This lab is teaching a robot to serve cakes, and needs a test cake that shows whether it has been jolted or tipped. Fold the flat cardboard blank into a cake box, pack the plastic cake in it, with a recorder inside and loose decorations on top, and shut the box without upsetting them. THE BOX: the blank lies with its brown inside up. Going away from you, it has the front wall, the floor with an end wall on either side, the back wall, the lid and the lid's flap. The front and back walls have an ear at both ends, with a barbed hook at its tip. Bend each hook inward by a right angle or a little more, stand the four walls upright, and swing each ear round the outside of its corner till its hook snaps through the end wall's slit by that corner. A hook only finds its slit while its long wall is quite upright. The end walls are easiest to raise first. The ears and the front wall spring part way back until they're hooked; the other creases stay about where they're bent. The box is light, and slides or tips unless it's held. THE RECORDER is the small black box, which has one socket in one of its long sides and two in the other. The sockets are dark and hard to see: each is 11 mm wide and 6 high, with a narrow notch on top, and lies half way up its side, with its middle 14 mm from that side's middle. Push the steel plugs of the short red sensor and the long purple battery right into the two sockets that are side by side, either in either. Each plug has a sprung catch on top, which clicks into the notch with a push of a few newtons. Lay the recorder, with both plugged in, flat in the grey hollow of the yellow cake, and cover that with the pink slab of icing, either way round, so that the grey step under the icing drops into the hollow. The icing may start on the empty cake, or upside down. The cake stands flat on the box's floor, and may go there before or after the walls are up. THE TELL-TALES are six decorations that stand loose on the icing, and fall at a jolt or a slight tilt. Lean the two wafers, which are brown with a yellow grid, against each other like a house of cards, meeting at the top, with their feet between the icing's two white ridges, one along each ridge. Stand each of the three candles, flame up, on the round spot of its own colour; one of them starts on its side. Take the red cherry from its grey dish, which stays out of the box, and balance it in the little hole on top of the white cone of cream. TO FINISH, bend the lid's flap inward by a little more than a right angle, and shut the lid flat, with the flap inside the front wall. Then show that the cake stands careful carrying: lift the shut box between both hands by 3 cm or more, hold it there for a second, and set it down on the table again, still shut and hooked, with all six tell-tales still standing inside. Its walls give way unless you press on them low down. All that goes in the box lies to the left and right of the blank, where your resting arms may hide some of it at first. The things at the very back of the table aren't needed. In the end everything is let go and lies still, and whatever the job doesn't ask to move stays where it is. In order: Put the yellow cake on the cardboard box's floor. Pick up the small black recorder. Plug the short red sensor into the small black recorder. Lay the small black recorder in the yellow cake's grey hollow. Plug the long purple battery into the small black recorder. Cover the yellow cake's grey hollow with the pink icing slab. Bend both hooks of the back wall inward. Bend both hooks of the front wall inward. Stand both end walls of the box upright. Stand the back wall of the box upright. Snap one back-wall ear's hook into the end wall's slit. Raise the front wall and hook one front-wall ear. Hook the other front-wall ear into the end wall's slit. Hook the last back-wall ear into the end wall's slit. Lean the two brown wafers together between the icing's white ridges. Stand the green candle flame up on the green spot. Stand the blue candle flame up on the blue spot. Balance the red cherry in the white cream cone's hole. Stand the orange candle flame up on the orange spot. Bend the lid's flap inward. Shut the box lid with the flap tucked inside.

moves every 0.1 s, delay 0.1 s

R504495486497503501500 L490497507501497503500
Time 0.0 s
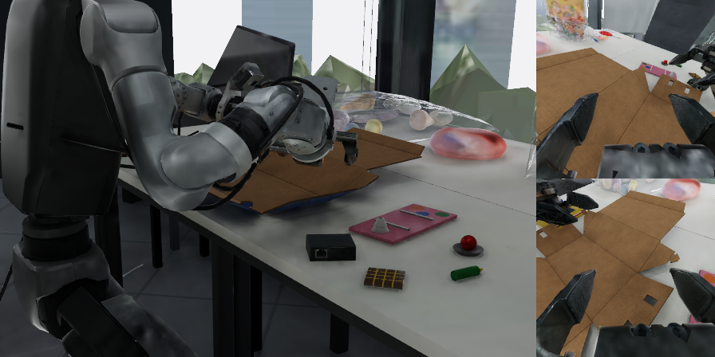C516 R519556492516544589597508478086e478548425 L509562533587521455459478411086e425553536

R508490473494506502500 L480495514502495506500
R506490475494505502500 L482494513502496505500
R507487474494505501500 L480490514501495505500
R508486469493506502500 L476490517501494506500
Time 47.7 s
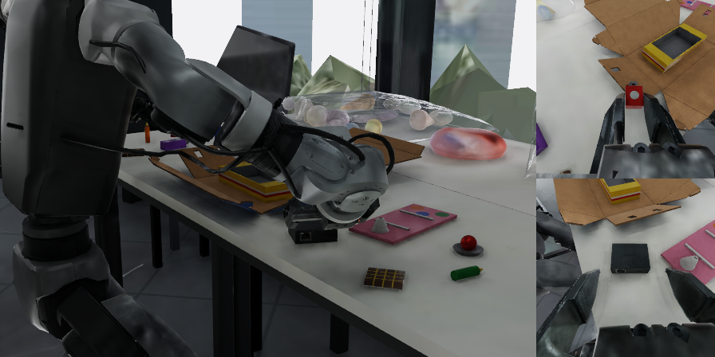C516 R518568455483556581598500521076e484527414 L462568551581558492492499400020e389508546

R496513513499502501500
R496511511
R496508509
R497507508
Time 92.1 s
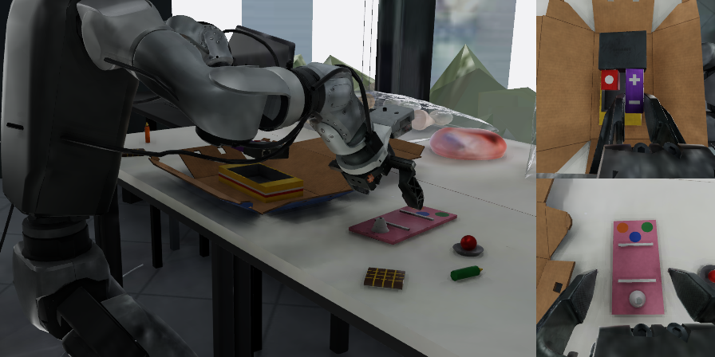C516 R543566474546573551571505430082e492529421 L489567523530583452417497444020e432529553

R502503492497501500500
R502503492497501500500
R502503491497501500500
R502503491497501500500
R502503491496502500500
R503503490496502500500
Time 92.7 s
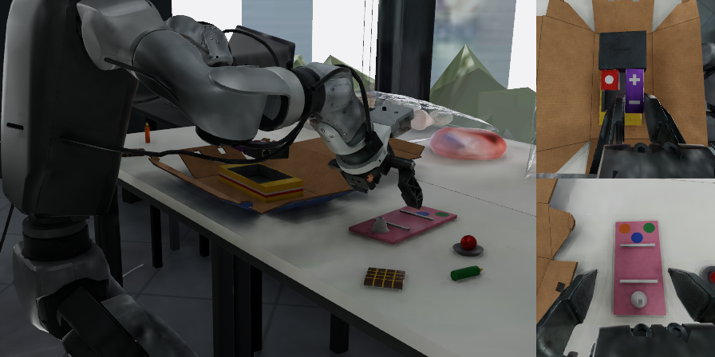C516 R543565474545572552572505430082e492529421 L489567523530583452417497444020e432529553

R502503490496502500500
R502503491496501500500
R502503491496501500500
R502503491497501500500
R502504491496501500500
R502504491496502500500
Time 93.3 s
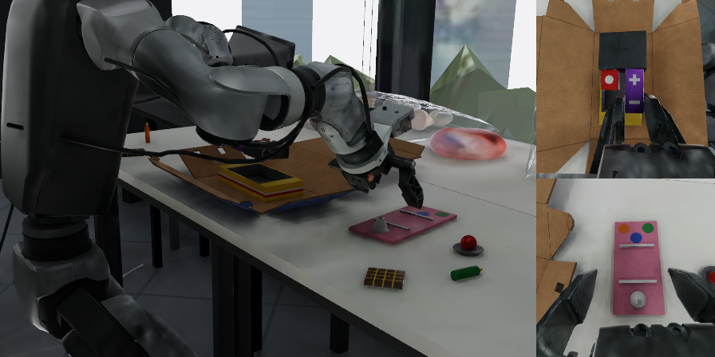C516 R543565474545573552571505430082e492529421 L489567523530583452417497444020e432529553

R502503490496502500500
R501504491497501500500
R501504491497501500500
R502503491497501500500
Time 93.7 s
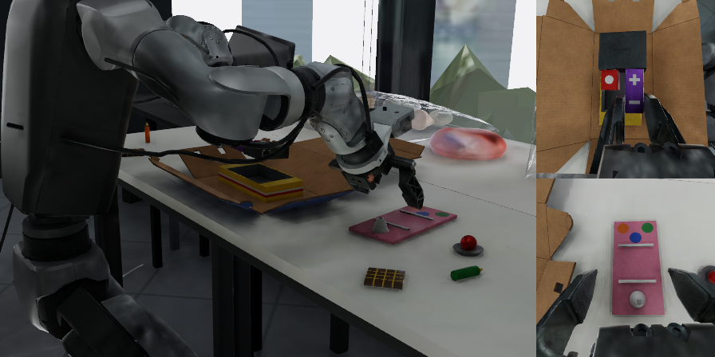C516 R543566474546573551571505430082e492529421 L489567523530583452417497444020e432529553

R502503491496501500500
R502503491496501500500
R502503491496502500500
R502503491496502500500
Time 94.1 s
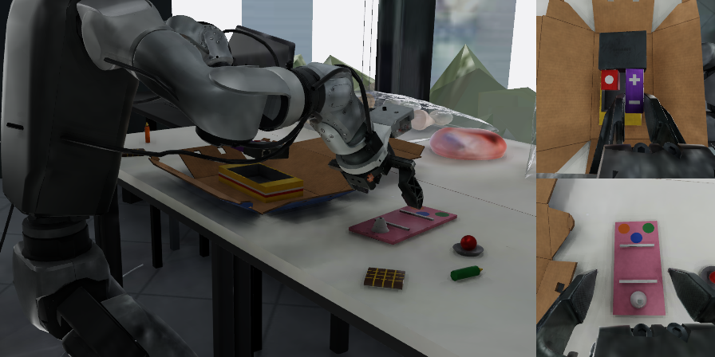C516 R543565474545573552571505430082e492529421 L489567523530583452417497444020e432529553

R502503491496501500500
R501503492497501500500
R502503492497501500500
R502503491497501500500
